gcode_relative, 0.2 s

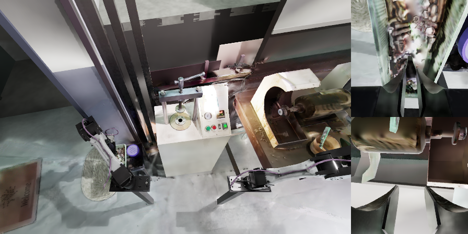R 157 -748 179, 83 0 -55, 0 100 0, 40. L 257 536 -278, 16 4 -99, 25 -97 0, 16. Camera -193 48 959, 53 2 -84, 1 -100 -2

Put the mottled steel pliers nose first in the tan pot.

T1 G91 G1 X0.3 Y28.5 Z-8.8 A-2.4 B7.3 C4.2 S40.2
T2 G91 G1 X-9.9 Y-10.7 Z19.0 A-1.3 B2.2 C6.6 S0.0
